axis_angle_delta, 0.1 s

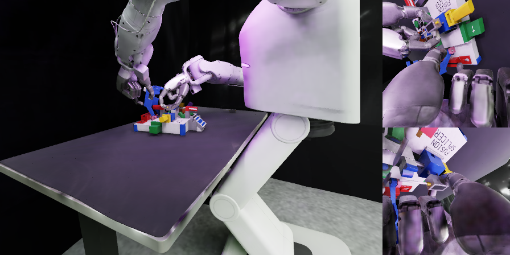R 450 97 109, -7 43 -90, -98 -20 -2, 16, tips -36 -83 196, -34 -105 195, -18 -75 99, 1 -78 90, 19 -87 80. L 514 168 141, -28 -49 -83, 83 32 -47, 35, tips -46 74 198, -44 118 198, -17 75 101, 3 76 93, 21 82 84. Camera -30 775 243, 47 -85 -26, -88 -48 0

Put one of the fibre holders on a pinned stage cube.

right position: 0.1 0.1 -0.3; rotation: -0.23 -0.97 0.00 0.7; gripper: 0.0; thumb: 0.0 0.0 0.0; index: 0.0 0.0 0.0
left gripper: 3.6; thumb: 0.0 0.1 0.0; index: 0.0 0.0 0.0; ring: 0.0 0.0 0.0
